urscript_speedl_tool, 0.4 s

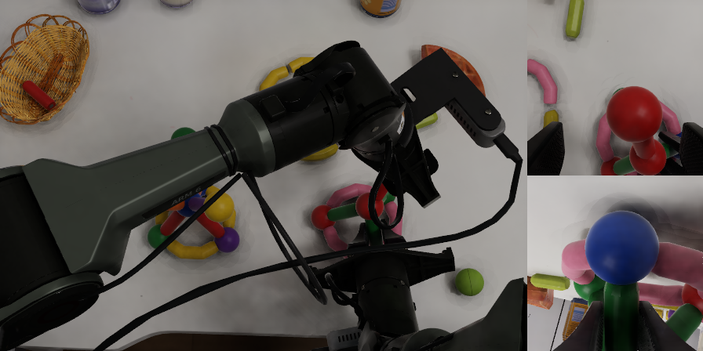R 132 753 209, 6 63 77, -97 20 -10, 17. L 136 624 271, 33 92 21, 51 2 -86, 63. Camera 805, -1 93 36, 100 1 0

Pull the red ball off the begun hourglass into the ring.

speedl(in_tool([0.000, 0.000, 0.000, 0.00, 0.00, 0.00]), a=5) # right
rq_move(242) # right
speedl(in_tool([-0.001, 0.001, 0.030, 0.00, 0.00, 0.00]), a=5) # left
rq_move(91) # left
